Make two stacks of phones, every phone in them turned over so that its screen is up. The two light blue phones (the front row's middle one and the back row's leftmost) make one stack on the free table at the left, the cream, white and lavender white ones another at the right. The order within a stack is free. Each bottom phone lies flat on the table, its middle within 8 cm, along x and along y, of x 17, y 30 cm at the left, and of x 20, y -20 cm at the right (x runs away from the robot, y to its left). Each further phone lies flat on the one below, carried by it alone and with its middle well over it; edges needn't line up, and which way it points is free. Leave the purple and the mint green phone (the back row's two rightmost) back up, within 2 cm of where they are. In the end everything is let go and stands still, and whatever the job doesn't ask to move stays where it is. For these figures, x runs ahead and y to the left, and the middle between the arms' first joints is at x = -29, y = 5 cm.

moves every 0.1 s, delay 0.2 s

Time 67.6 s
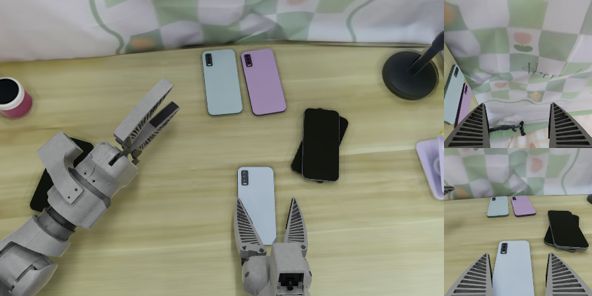C572 R523680279499553585600501501088e567636134 L483651318563491577498401490095e428648171

R494507496
R495506497499500499500
R496505499
R497502500e489499498
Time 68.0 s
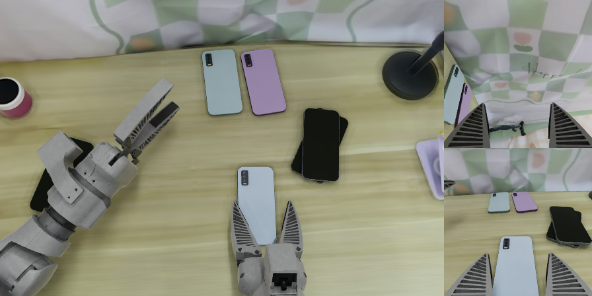C572 R522683278499555584600500501088e563636133 L483651318563491577498401490095e428648171

R498499501e490498497
R498501499
hold
hold
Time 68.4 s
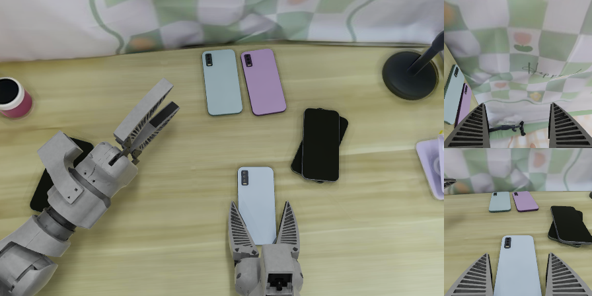C572 R521683278499554584600500501088e561635133 L483651318563491577498401490095e428648171

R500501499
R500501499
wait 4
R499502500
R499504499
R499505499499500500500
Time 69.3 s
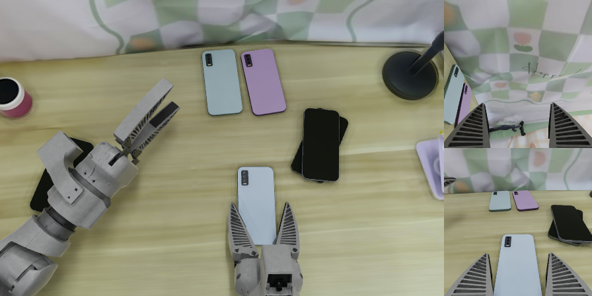C572 R521684278500555584600500501088e561635132 L483651318563491577498401490095e428648171

R499505499
R499505500
R499505500
R499505501e495499498
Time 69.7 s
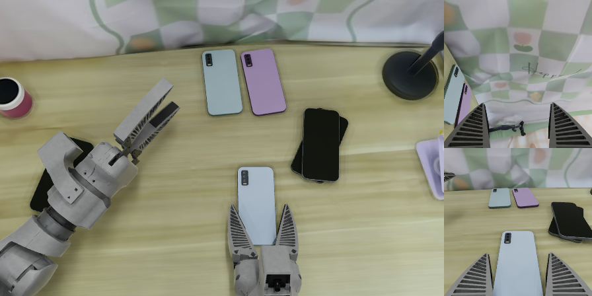C572 R521686277500556583600499501088e561635132 L483651318563491577498401490095e428648171

R499505501e495499498
R499505500
R500504500
R500503500
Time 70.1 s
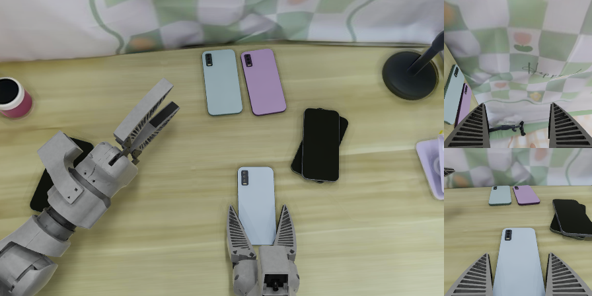C572 R520688277499555583600500501088e560635132 L483651318563491577498401490095e428648171

R500503500
R500503500
R500503500
R500500500
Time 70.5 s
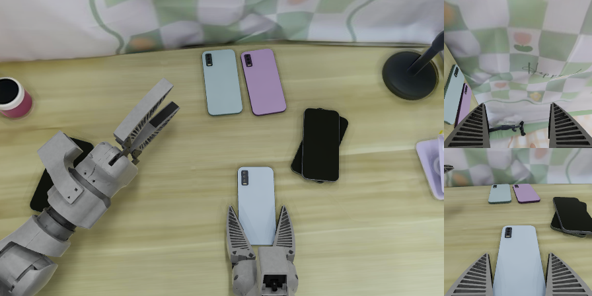C572 R520689277500555583600500501088e560635132 L483651318563491577498401490095e428648171

hold
R500499500
hold
hold
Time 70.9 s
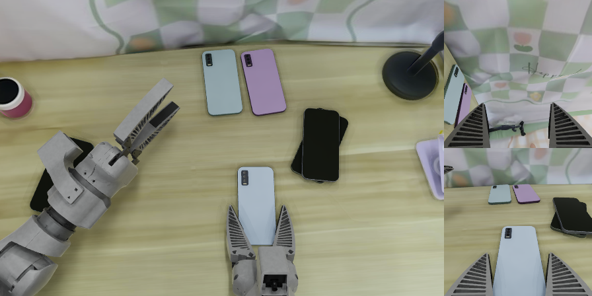C572 R520689278500555583600500500088e560635132 L483651318563491577498401490095e428648171

R500499500500500500462
R500499499500500500462
R499499499500500501480
R499499499500500501483
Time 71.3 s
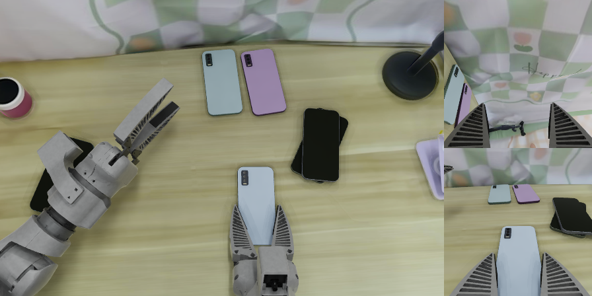C572 R521689278500555583600500500069e560635132 L483651318563491577498401490095e428648171

R499500500500500500483
R499500500500500500483
hold
R499491500
R499483500
R498478503501501505490
R498478505502501509490
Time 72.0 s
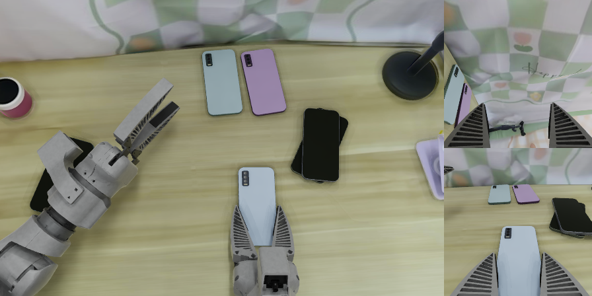C572 R520686277500556583600500501068e560634131 L483651318563491577498401490095e428648171

R499479506503502514490
R498479506503502519490
R498481507503502521490
R498482508502502520490
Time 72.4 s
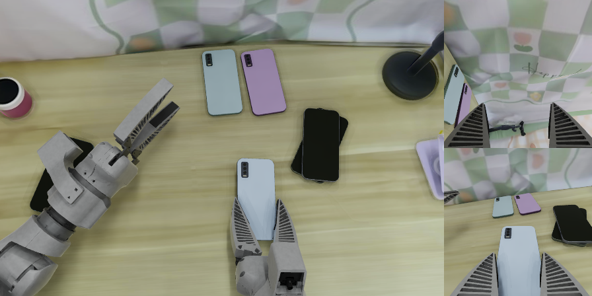C572 R519678280491552585598519499068e559633129 L483651318563491577498401490095e428648171

R498483510502502520490
R498483512503503520490
R498484512503503520490
R498487512502502520490
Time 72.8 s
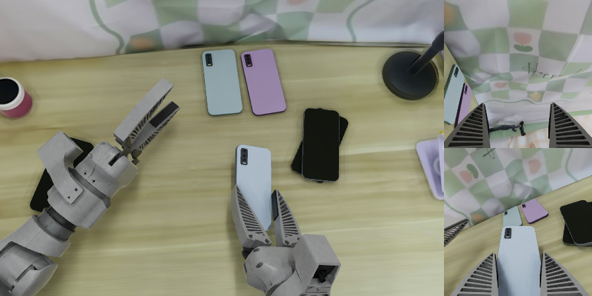C572 R517671284478545587589546498068e556631127 L483651318563491577498401490095e428648171

R498488513502502520490
R498489514502502520490
R498489515502502521490
R498488516502501521490
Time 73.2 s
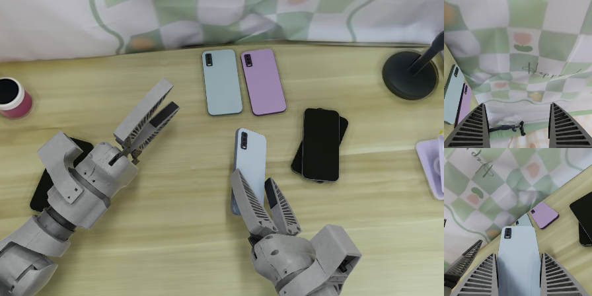C572 R516666288470536588574567498068e552631128 L483651318563491577498401490095e428648171

R498488516502501520490
R497489516502501519490
R496490515501501520490 L502500500
R496490515501501520490 L504500500
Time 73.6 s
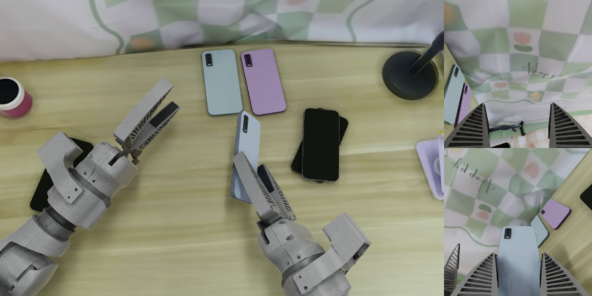C572 R515662293462524589552586499068e548634133 L483651318563491577498401490095e428649171

R496490515501501520490 L517500499498501502500
R497491514501501520490 L527500498496501505500
R497491513501501521490 L532499495495501504500
R497491512501501520490e500507512 L531499493495501502500
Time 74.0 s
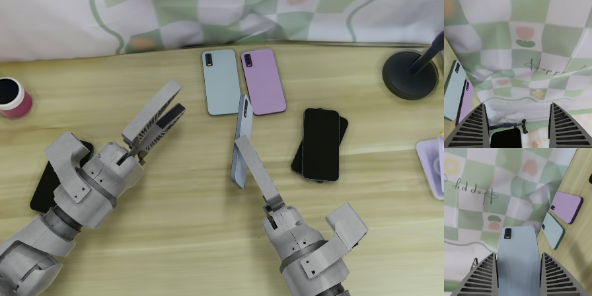C572 R513658298458512590525597499068e544637138 L488652318565495576501400492095e430649171

R499494508501501512490e506505506 L518499495497500501500
R499496506501500506490 L515500495498500500500
R498495505500500506490 L517502494
R498495505500500505490 L517503494498501499500
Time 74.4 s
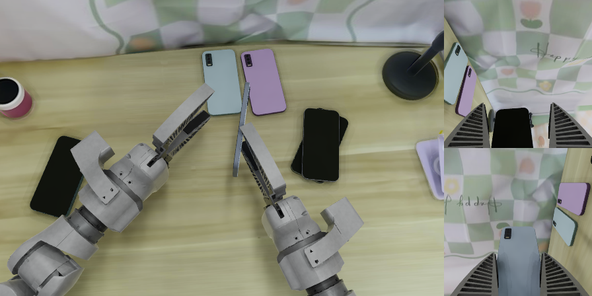C572 R512655302457502590502600499068e543639142 L499652315566501575504400498095e436650169

R498496504500500504490 L513503495
R498498502e506502501 L512501497
R498499501e508502499 L509501499
L506500500e497499497
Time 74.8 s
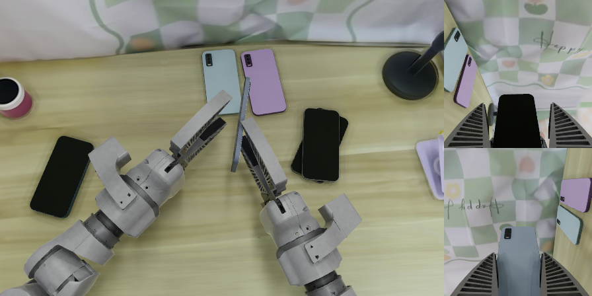C572 R512653304458499591496600499068e543640143 L506654312568502574503400500095e438650168

L505500500e496499498
L503500500
L503498500
L503499500
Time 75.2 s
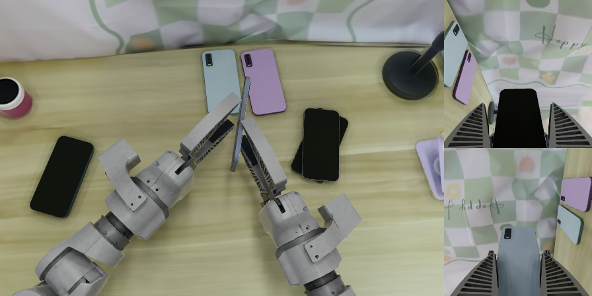C572 R512654304458499591497600499068e545640143 L509654312567502574503400500095e439650167

L504500500
L503500500
hold
Le495499500
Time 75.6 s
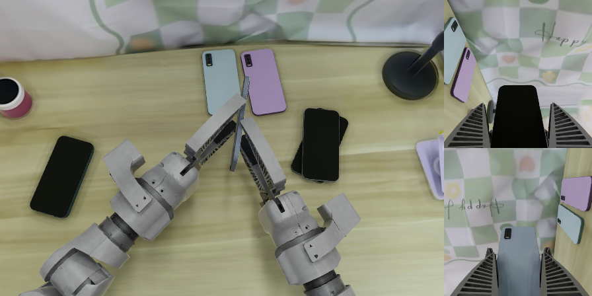C572 R512654304457499591497600499068e545640143 L510654312567502574503400500095e439650167

Le495499500
L498499501
hold
hold
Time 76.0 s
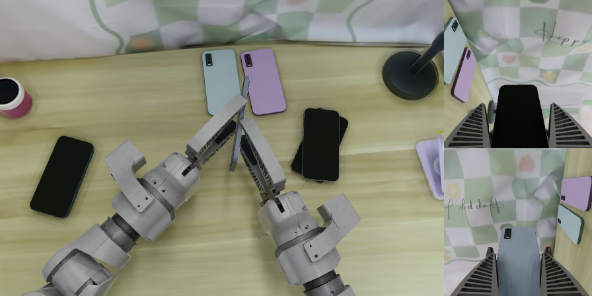C572 R511654304457499591497600499068e545640143 L510654312567502574504400500095e438650167

hold
hold
hold
L501500500500500500460
L501500500500500500460
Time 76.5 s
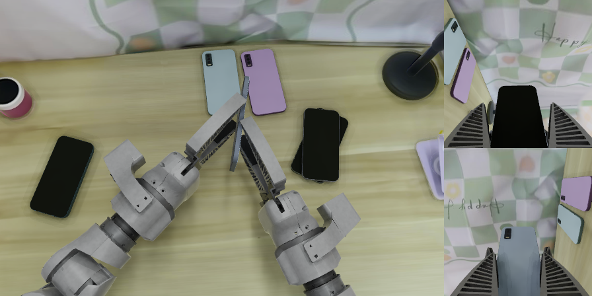C572 R511654304457499591497600499068e545640143 L510654312567502574503400500095e438650166

L500500500500500500473
L500500500500500500481
L500500500500500500481
L500500500500500500482
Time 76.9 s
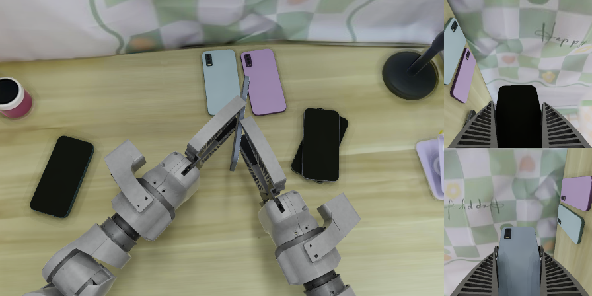C572 R511653304457499591497600499068e545640143 L510654312567502574503400500070e438650166

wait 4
R500500500500500500529
R500500500500500500529
R500500500500500500522
hold
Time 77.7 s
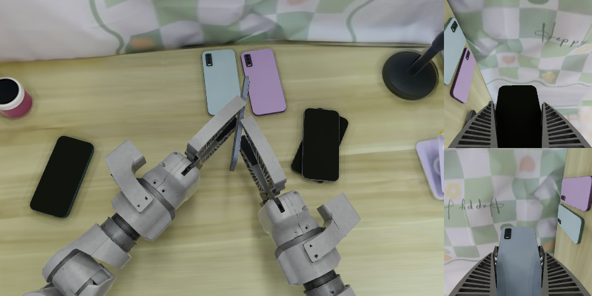C572 R511653304457499591497600499092e545640143 L510654312567502574503400500070e438650166

hold
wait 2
R507500499
R514501498
R522501493 L500501501501501504490
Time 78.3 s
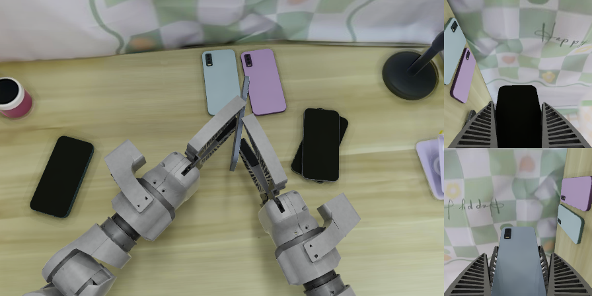C572 R512653304458499591496600499094e545640143 L510654312567502574503400500070e438650167

R526500488 L500503501502501507490
R530499484499501499500 L504504501504502512490
R531499482 L507504501505502515490
R524500485 L506502502504502512490
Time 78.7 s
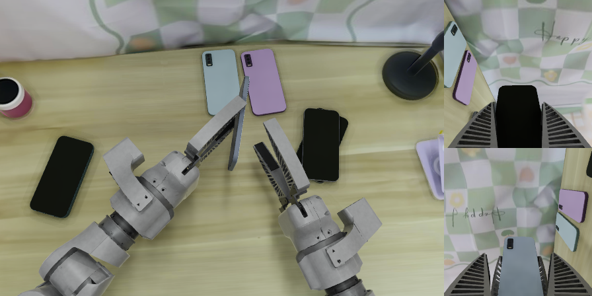C572 R521653301458499591496600499094e549640142 L510655312567505574510400498070e437650167

R524499484499501499500 L506502503504502511490
R529498482 L509504502504502513490
R532498481499501500500 L510503502504502513490
R530499481 L510503503504501512490
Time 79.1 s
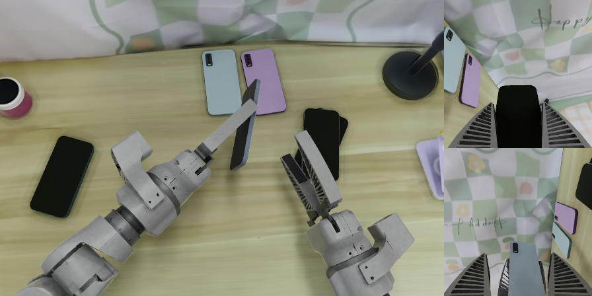C572 R535653295460501592497600498094e555637136 L514657312568515572529405492070e435650170

R530498480499501499500 L511504503505501512490
R530499479 L512503503505502512490
R519499485 L506502503503501508490
R519500486499500499500 L508502503503501509490
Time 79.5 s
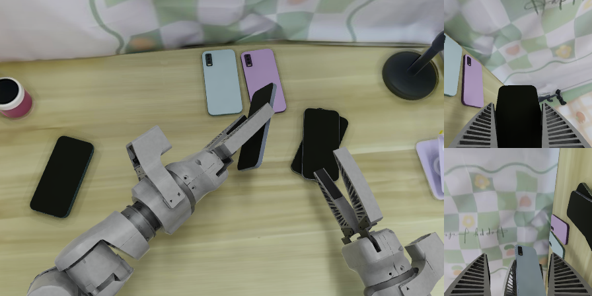C572 R546652289462502592498600497094e560635132 L519658312567521571543411486070e434650173

R527499483 L513506502504501512490
R531500480498501499500 L515504503505501513490
R530501480 L516505504505501514490
R531500480498501500500 L518505504505502514490
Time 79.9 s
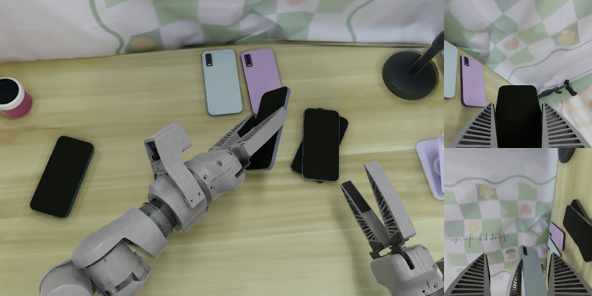C572 R558651283463503593499600496094e565631127 L525661313565529571556420481069e434650178

R524501484 L515503504504502511490
R519501486 L517506505505502514490
R519500487 L523511504506502518490
R512501491 L526512503506503519490
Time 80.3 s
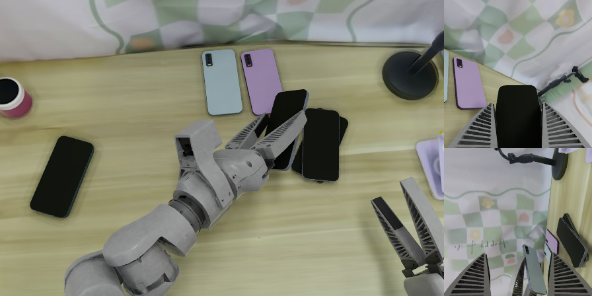C572 R569650277464504593498600495094e570627124 L533663313561536571570433474069e436650185

R503502495 L525513504506503519490
R500500498 L524513504506503519490
L523513504506503519490
L520513505506503520490
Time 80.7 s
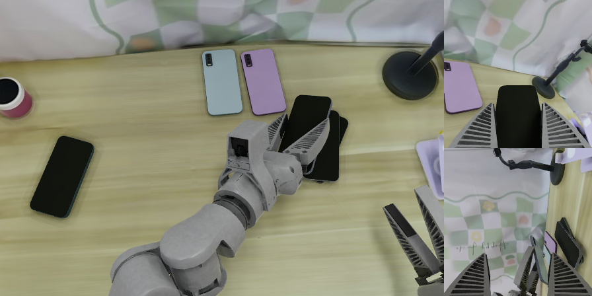C572 R572650275464505593499600494094e572626123 L544669313553545571583456466069e441649195

L518514505507503520490
L515514505507503519490
L512514504506503519490
L506508504504502512490
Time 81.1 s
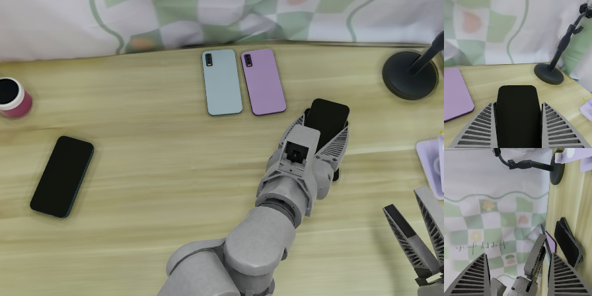C572 R572651275464505593499600494094e572626123 L552675314543552573590483459069e447647205

L503507505503501507490
L501511504502500507490e509498503
L501510503502500506490e509498502
L502509501501500503490
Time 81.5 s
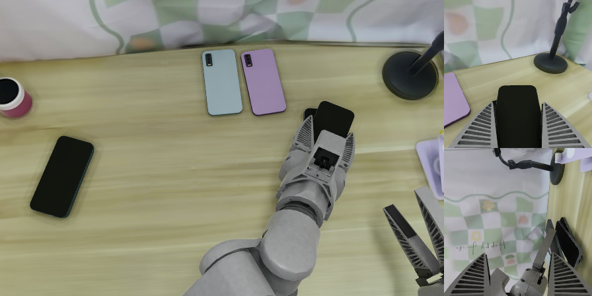C572 R572650275464505593499600494094e572626123 L555678314538555575590496457069e451645210

L499509501
L499506502
L499506502
L498506502
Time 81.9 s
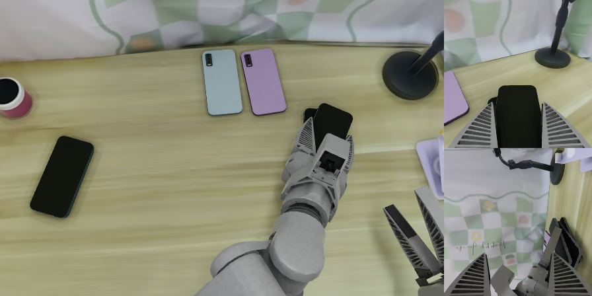C572 R572650275464505593499600494094e572626123 L555682314537555575590499457069e452645210

L498506502
L498506502
L498504501
L498502501
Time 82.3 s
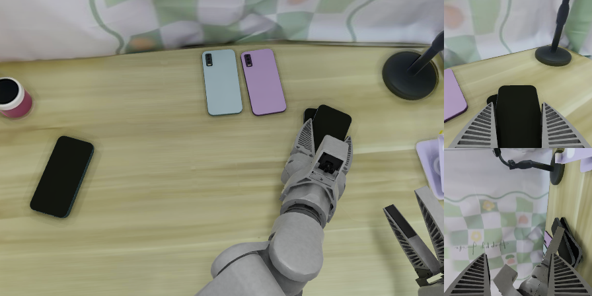C572 R572650275464505593499600494094e572626123 L555684315537555575590499457069e452645210

L498501502
L498500502
L498500502
L498500502
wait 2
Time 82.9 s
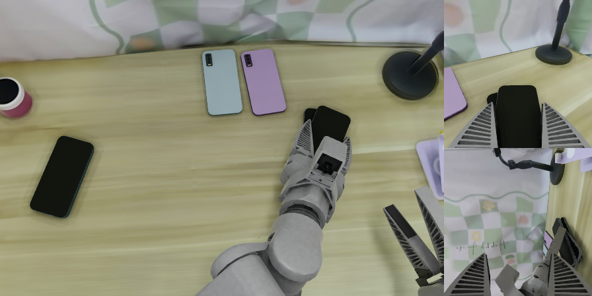C572 R572650275464505593499600494094e572626123 L555685315536555575590499457069e452645210

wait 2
L500500500500500500528
L500500500500500500528
L500500500500500500522
L500500500500500500505
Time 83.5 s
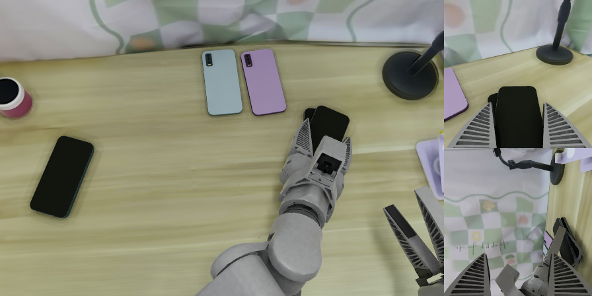C572 R572650275464505593499600494094e572626123 L555685315536555575590500457083e452645210

hold
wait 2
L500493500
L500487500
L498471494
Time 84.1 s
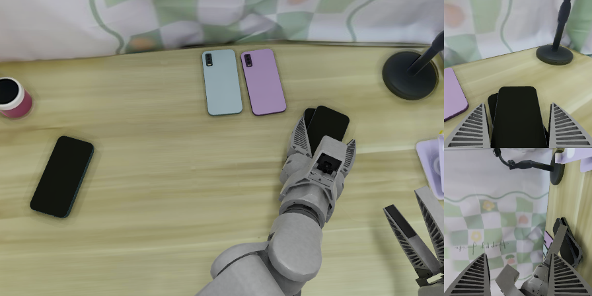C572 R572650275464505593499600494094e572626123 L555684315536555575590500457095e452645210

L496460487
L494458479
L492461475
L496478483
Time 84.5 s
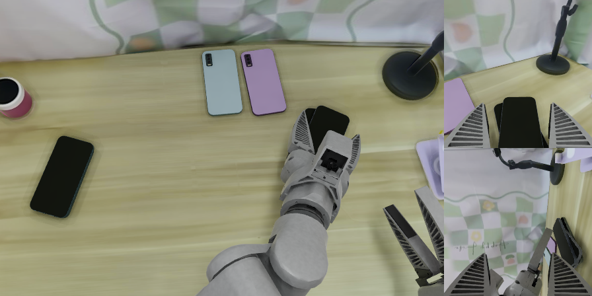C572 R572650275464505593499600494094e572626123 L552670312535554576591500458095e454645209

L500494493
L501501497
L501501498
L501501498
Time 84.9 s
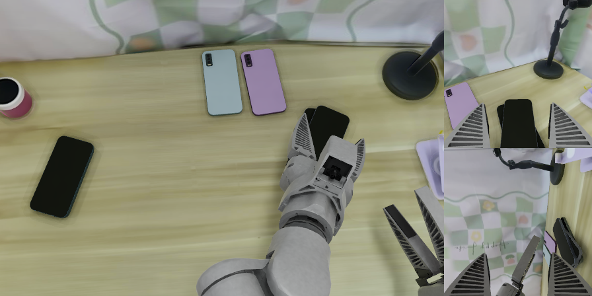C572 R572650275464505593499600494094e572626123 L551665308536555576590500457095e455646206

L501501498
hold
hold
hold
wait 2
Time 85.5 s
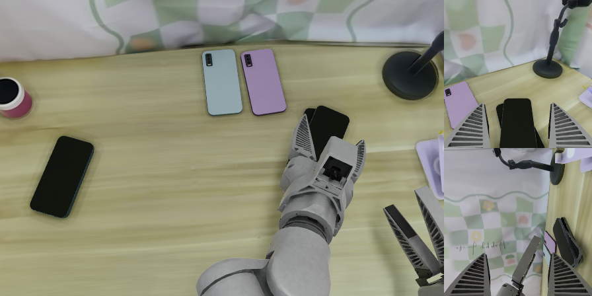C572 R572650275464505593499600494094e572626123 L551665308536555575590500457095e455646206

hold
hold
hold
hold
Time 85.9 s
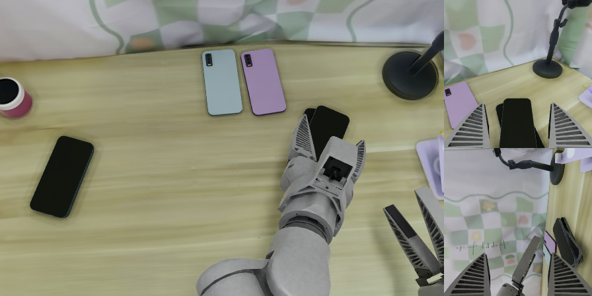C572 R572650275464505593499600494094e572626123 L551665308536555575590500457095e455646206

hold
hold
hold
hold
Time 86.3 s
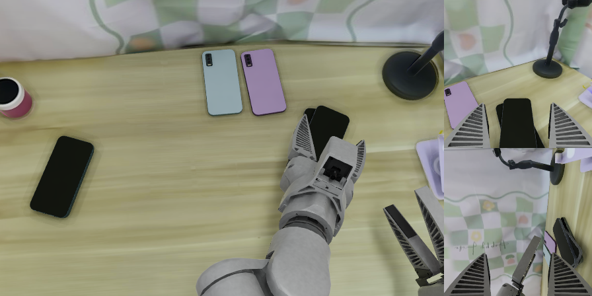C572 R572650275464505593499600494094e572626123 L551665307536555575590500457095e456646206

hold
hold
hold
hold
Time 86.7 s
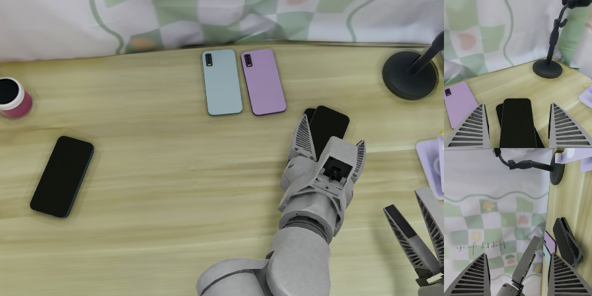C572 R572650275464505593499600494094e572626123 L551665308536555575590500457095e456646206

done
